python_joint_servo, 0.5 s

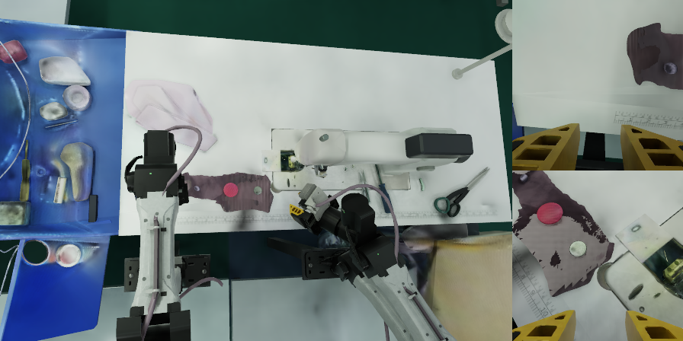R joints 23 35 14 -26 -19 -20, 171 -97 81, 45 55 -70, 77 -63 0, 33. L joints 2 76 51 -68 1 -4, 193 236 102, -4 -1 -100, 10 -100 0, 26. Camera 147 197 936, 12 -21 -97, -2 -98 21
right.servo_j([0.399, 0.619, 0.238, -0.461, -0.332, -0.353])
right.gripper.move(0.033)
left.servo_j([0.030, 1.323, 0.888, -1.179, 0.011, -0.064])
left.gripper.move(0.026)

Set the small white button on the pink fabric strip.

left.servo_j([0.035, 1.306, 0.921, -1.199, 0.004, -0.043])
